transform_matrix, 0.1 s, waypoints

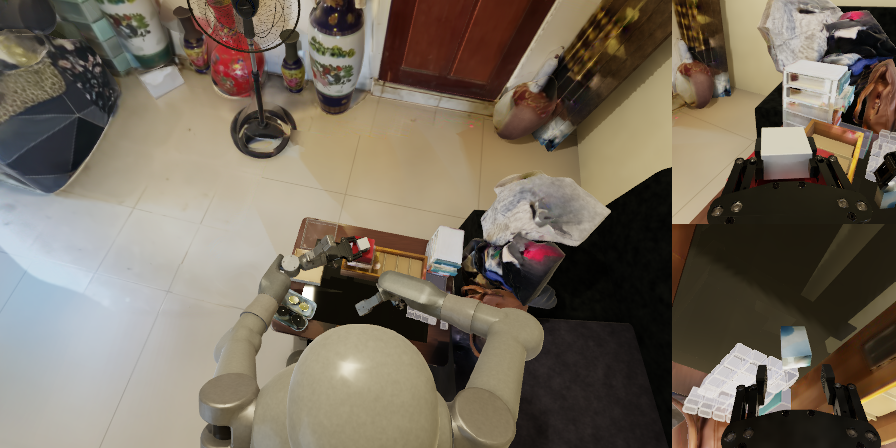R 369 -177 78, 10 -20 -97, 90 45 0, 50. L 518 -33 211, 38 -92 -4, -93 -38 0, 35. Camera 69 42 1350, 42 1 -91, 6 -100 1
right matrix: -0.435 0.895 0.096 0.369 0.873 0.445 -0.201 -0.177 -0.222 -0.003 -0.975 0.078; gripper: 0.050
left matrix: 0.016 -0.926 0.378 0.518 -0.039 -0.379 -0.925 -0.033 0.999 0.001 -0.042 0.211; gripper: 0.035

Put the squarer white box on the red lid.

right matrix: -0.435 0.895 0.096 0.369 0.872 0.445 -0.201 -0.177 -0.223 -0.003 -0.975 0.078
left matrix: 0.017 -0.925 0.381 0.518 -0.038 -0.381 -0.924 -0.033 0.999 0.001 -0.042 0.209; gripper: 0.031
